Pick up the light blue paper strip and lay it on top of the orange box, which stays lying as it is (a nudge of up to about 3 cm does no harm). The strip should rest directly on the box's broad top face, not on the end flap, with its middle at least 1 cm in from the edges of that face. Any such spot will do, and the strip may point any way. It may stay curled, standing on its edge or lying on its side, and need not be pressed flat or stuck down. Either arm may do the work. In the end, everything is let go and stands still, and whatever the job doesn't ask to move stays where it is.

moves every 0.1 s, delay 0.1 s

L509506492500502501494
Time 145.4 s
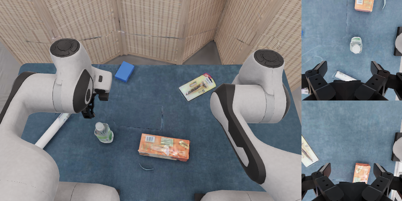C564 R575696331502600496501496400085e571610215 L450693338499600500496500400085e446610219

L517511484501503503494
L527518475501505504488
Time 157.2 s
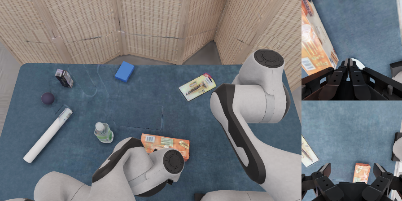C564 R575696331502600496501496400085e571610215 L499749293476596513460502409001e452606229

hold
L498501501500494500514
L497502503500488500508
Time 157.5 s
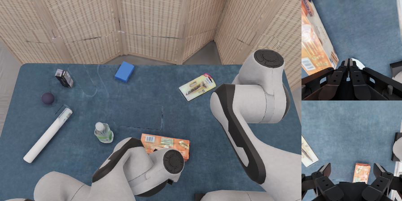C564 R575696331502600496501496400085e571610215 L499749293477596513460502408001e452606229

L493504506499482500517
L492506508499477501506
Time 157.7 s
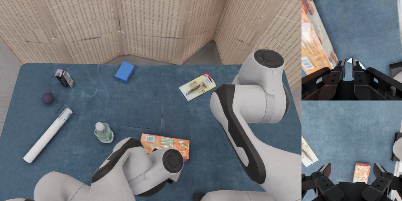C564 R575696331502600496501496400085e571610215 L498749294476596512464503407011e453606229

L494507509499473500517
L498508509498471500511
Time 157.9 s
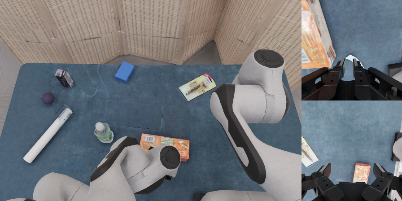C564 R575696331502600496501496400085e571610215 L494750295474596510474503404017e454606229

L503510507498471499518
L508511506497471499509
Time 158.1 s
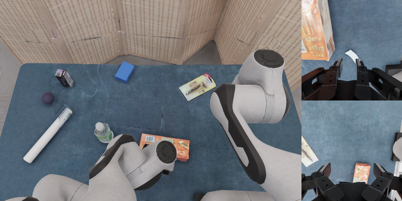C564 R575696331502600496501496400085e571610215 L490751296473596507487503401027e456606230

L515508504498479498509
L519507505498480497506
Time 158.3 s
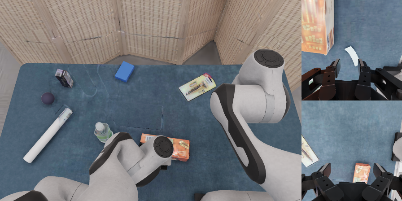C564 R575696331502600496501496400085e571610215 L487753297471596502501502400036e458606233

L523505506499481497506
L525504508500481496506
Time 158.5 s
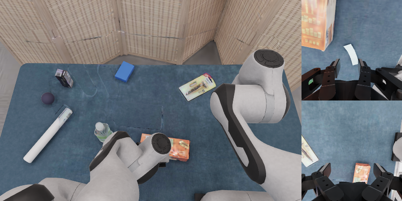C564 R575696331502600496501496400085e571610215 L485754296470595499509502400039e460605235

L526504509499480496500
L527504510499478495500
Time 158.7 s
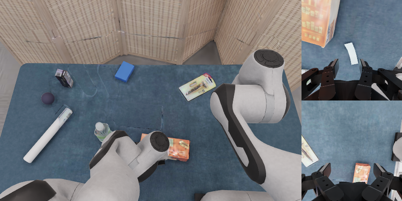C564 R575696331502600496501496400085e571610215 L484755297470595497518502402042e460605237

L529503509499482495500
L530502510499482495500
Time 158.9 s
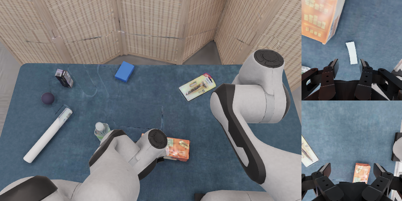C564 R575696331502600496501496400085e571610215 L483756297471595494527502404042e461605239

L531502510499482496500
L532500510499485496500
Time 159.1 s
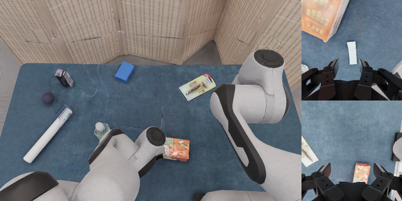C564 R575696331502600496501496400085e571610215 L482757297471595491535502406042e462604241

L533499510499490496500
L533498509499494495500
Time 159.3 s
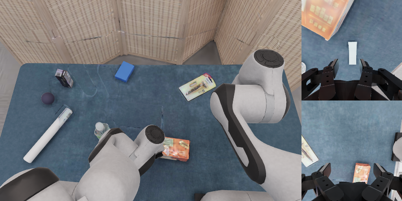C564 R575696331502600496501496400085e571610215 L482757297472595490541502409042e462604242

L533498509500496496500
L533497509500497496500
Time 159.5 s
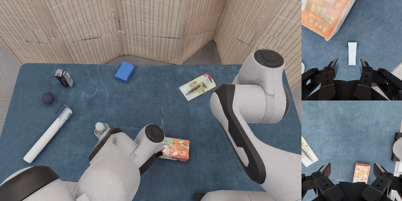C564 R575696331502600496501496400085e571610215 L482757297472595489542502409042e463604243

L532497510500497496500
L530498509499498496500
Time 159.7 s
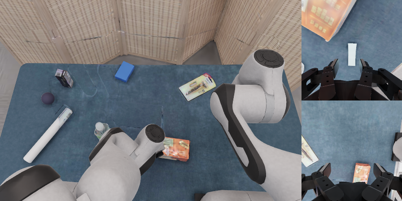C564 R575696331502600496501496400085e571610215 L483757297473596489543502410042e463604243

L524498508499499497500
L516499506
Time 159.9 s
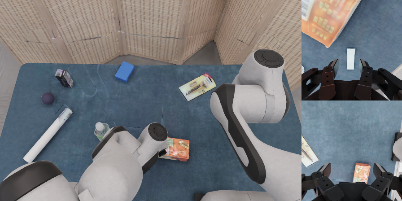C564 R575696331502600496501496400085e571610215 L487757298475596489545501410042e463604245

L508499503
hold
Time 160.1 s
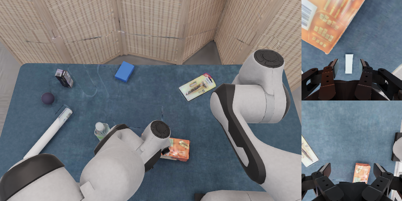C564 R575696331502600496501496400085e571610215 L491757299477596487546499411042e464604248

L496499501
L494499502
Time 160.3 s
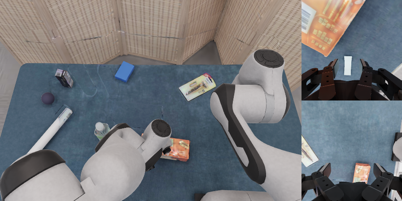C564 R575696331502600496501496400085e571610215 L492757299477596486546498411042e464604249

L494499501
L495499501
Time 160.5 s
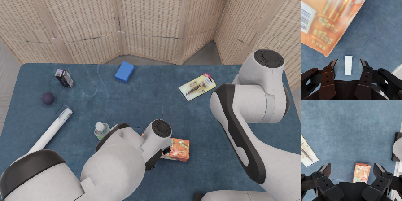C564 R575696331502600496501496400085e571610215 L491757299477596487545499411042e464604249

L495499501
L495499501
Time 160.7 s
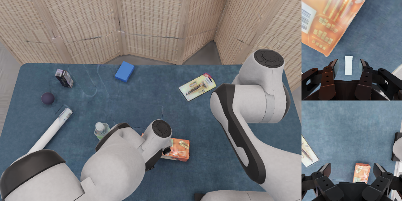C564 R575696331502600496501496400085e571610215 L491757299476596487545499411042e464604249

L496499501
L496499501
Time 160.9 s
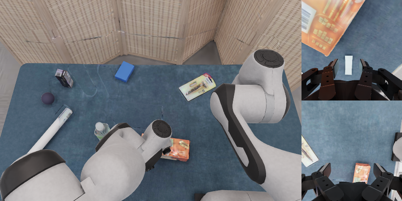C564 R575696331502600496501496400085e571610215 L491757299476596487545499410042e464604249

L497498501
L498498502
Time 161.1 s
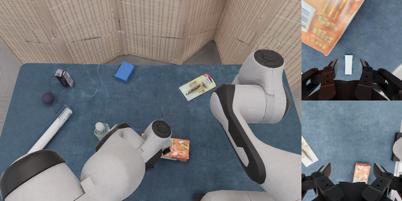C564 R575696331502600496501496400085e571610215 L491757299476596487545499411042e464604249

L498498502
L499498502
